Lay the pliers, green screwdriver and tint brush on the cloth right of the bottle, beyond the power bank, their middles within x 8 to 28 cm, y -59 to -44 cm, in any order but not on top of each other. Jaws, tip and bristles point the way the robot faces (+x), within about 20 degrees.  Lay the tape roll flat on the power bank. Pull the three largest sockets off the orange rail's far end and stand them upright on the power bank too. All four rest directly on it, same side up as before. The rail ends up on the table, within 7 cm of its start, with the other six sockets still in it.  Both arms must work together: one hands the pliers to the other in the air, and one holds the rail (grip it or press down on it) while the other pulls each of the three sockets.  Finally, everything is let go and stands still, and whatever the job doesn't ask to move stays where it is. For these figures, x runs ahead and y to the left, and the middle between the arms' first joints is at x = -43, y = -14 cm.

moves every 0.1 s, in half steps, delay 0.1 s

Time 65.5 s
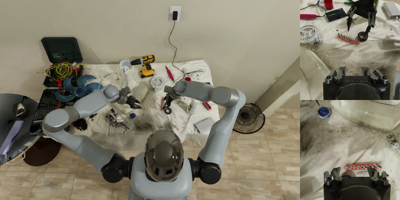C559 R524805416468594510516495599072e591678354 L480790408554582518532500405042e387692330

R558502470491490483500e495484490
R543500479493494488500e495488492
R527500486494496494500e496492496
R512500495e498496498
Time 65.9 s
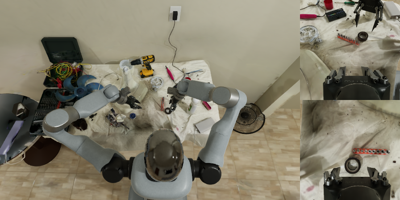C559 R533806411475597502510500600072e591676352 L480790408554582518532500405042e387692330

R504498500
hold
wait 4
R496520502
R492540502500500498500
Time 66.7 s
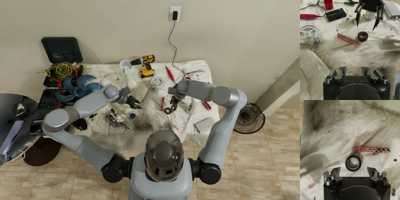C559 R533806412475597503510500600072e590677353 L480790408554582518532500405042e387692330

R492548500
R492542500e517538521
R492532502e525538518
R488526499
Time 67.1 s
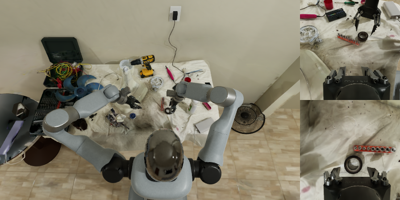C559 R532815411477597502509500600072e590682357 L480790408554582518532500405042e387692330

R492514502500502502460
R498506502500502500460
R498500502502502500460
R498500502502500500460
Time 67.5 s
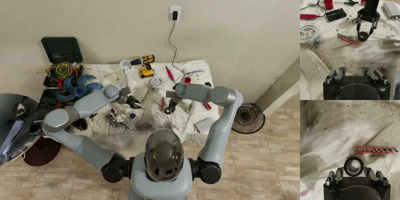C559 R531816412477597503510500599052e592684358 L480790408554582518532500405042e387692330

R496500500500500500460
R498500500500500500460
R498484500
R498470498
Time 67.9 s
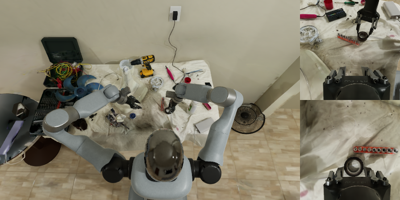C559 R531816411477597503510500600052e592683357 L480790408554582518532500405042e387692330

R498460502
R500462502e515488487
R500478502e514496493
R498492502
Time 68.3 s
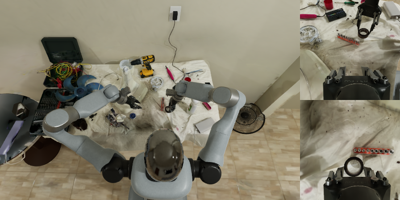C559 R531809412477597503510499599052e593681355 L480790408554582518532500405042e387692330

hold
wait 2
R517492479498496498490
R532486462498492496490
R543482453500490494490
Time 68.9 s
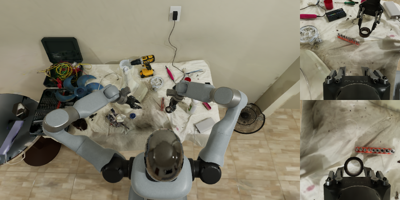C559 R534808408478598502507500600052e595679353 L480790408554582518532500405042e387692330

R543482449500490494490
R543482449498490494490
R545484451498488494490
R547486453500488496490
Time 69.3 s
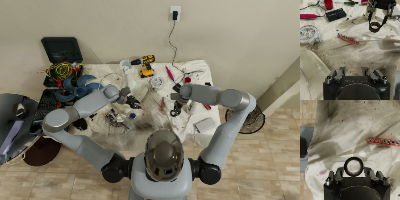C559 R543804398482598500499500600052e600673345 L480790408554582518532500405042e387692330

R549486451500488496490
R551488451500488496490
R551488455500488498490
R555492459498488498490
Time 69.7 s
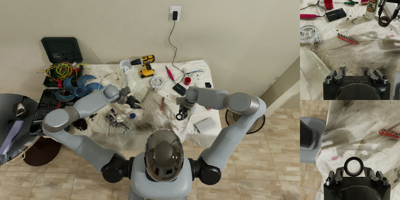C559 R553802389485599499489499599052e606669337 L480790408554582518532500405042e387692330

R558494462498488498490
R560496468500488500490
R562496472500488500490
R563498478500488502490
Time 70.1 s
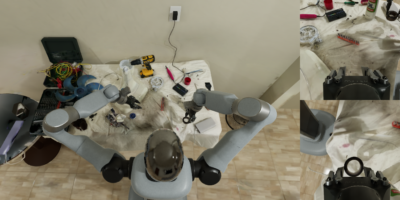C559 R565801383486599497479500598052e612668329 L480790408554582518532500405042e387692330

R565500482500488504490
R569504490498488504490
R568504496498488504490
R568504504500490504490
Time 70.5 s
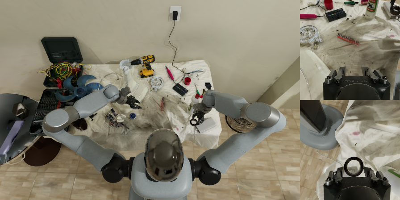C559 R578801380484599495469500595052e619669323 L480790408554582518532500405042e387692330

R568504506500490504490
R569504510498490504490
R569504514498490504490
R569506516498490504490
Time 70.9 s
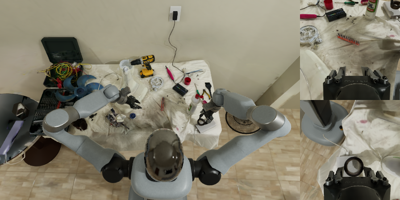C559 R591802381482598492460500592052e624673321 L480790408554582518532500405042e387692330

R569506514498492506490
R569508516498492506490
R567512516498492504490
R547524511
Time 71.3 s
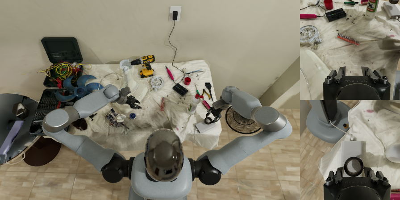C559 R604803384478597489453500588052e628678321 L480790408554582518532500405042e387692330

R530538506500498500490
R510536501
R502530500
R500514502500500502521
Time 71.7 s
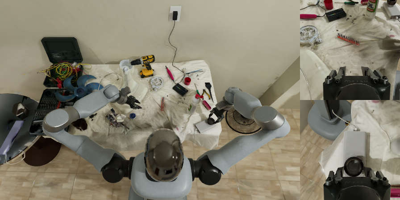C559 R607809385479597488452500588052e629681324 L480790408554582518532500405042e387692330

R500506500500500502521
R500500502500500500519
R498500502500500500506
Re504504496
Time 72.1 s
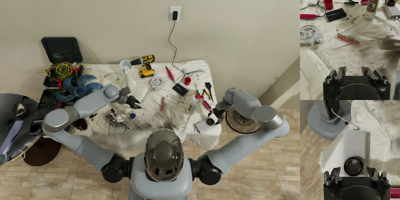C559 R607810385478597488452500588072e630682324 L480790408554582518532500405042e387692330

hold
hold
R502470500500500500489
R502440500500500500489
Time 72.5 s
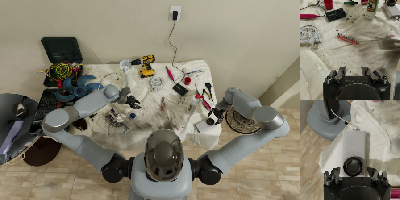C559 R607808384478597487453501588070e630681323 L480790408554582518532500405042e387692330

R500424504502500500460
R500428502502500500465
R500458500500500500476
R500486500500500500493e507502490
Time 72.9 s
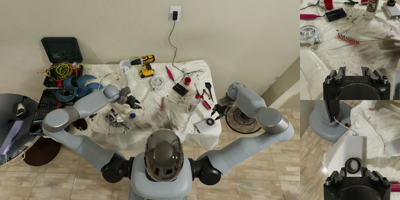C559 R607796385478597488453500588030e630678318 L480790408554582518532500405042e387692330

Re508508495
hold
hold
hold
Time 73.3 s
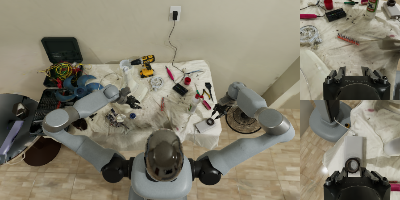C559 R607796385478597488453500588029e630678318 L480790408554582518532500405042e387692330

L510506501500492498500
L520512503502484498500
L522514495500486498500
L524512493500486498500e514482507
L526512500500482496500e519474509
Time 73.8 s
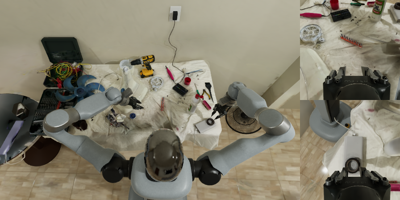C559 R607796385478597488453500588029e630678317 L484792409554580526543500410042e387692331

L526516496502484498500
L522516497502484500500
L526516494500484498500
L528514496500484498500e523482519
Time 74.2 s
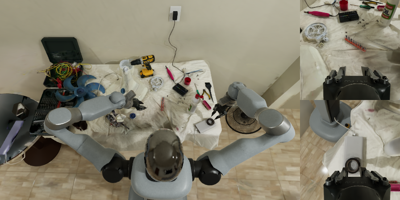C559 R607796385478597488453500588029e630678317 L489795410551579534555501417042e390690333

L528516496500484498500e527478522
L524514497502486500500
L524516495502484498500
L528514496502484498500
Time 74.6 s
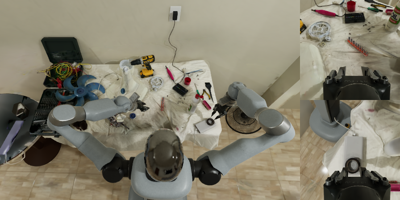C559 R607796385478597488453500588029e630678317 L494797411547578542566501425042e394688337

L530516494500482498500
L528514498500484498500
L528514496502486498496
L528514498502484498500
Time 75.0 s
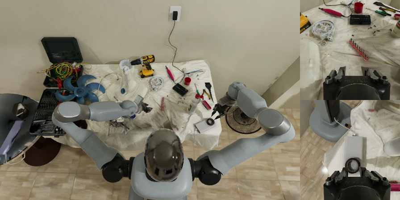C559 R607796385478597488453500588029e630678317 L499800412542576549575500434042e398689343

L530516494500482498500
L526514498502484498500
L526514498502486498500
L526514498502484500500
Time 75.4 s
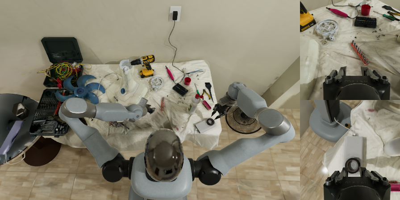C559 R607796385478597488453500588029e630678317 L503803412537575555583500445039e405690350

L530514498502482500500
L528514496502484498500
L526514496502484498500
L526514498502484498500
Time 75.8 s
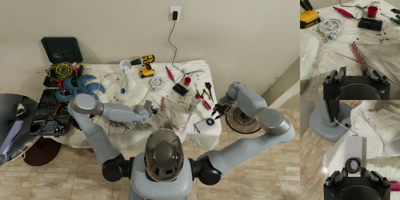C559 R607796385478597488453500588029e630678317 L508805413529574561590500457039e413692357

L528512498502486498500
L522510501502486500500
L518508503502490500500
L516508503502490500500
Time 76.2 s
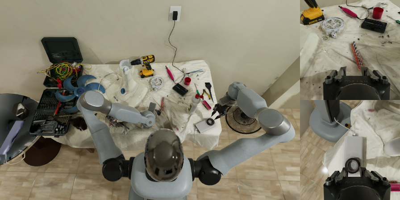C559 R607796385478597488453500588029e630678317 L513807412524572565594500465039e421695363

L514508503500488500500
L518506501500490498500
L514504503502492498500
L512506501502492500500
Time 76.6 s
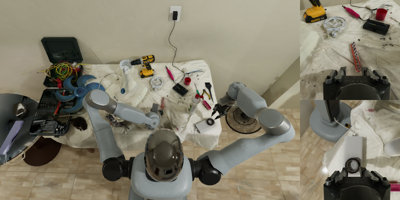C559 R607796385478597488453500588029e630678317 L515809413519572567596500473039e427697366

L512506501502492500500
L512506503500494500500
L510506503500494500500
L510502503502494500500
